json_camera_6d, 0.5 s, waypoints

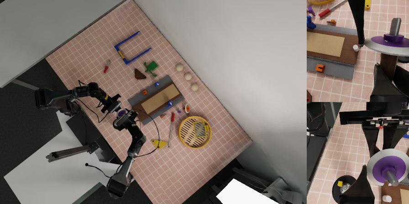R -185 74 1183, -50 -52 69, 73 -68 2, 67. L -217 44 1213, 45 49 75, -72 69 -2, 20. Camera 1400, 0 -14 -99
{"right": {"position": [-0.185, 0.074, 1.183], "rotation": [-0.462, -0.515, -0.722, 0.731, -0.682, 0.018], "gripper": 0.067}, "left": {"position": [-0.217, 0.044, 1.213], "rotation": [0.527, 0.531, -0.663, -0.720, 0.694, -0.016], "gripper": 0.020}}

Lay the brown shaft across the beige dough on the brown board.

{"right": {"position": [-0.182, 0.077, 1.178], "rotation": [-0.458, -0.509, -0.728, 0.726, -0.687, 0.023], "gripper": 0.026}, "left": {"position": [-0.217, 0.043, 1.213], "rotation": [0.521, 0.530, -0.669, -0.721, 0.693, -0.012], "gripper": 0.000}}
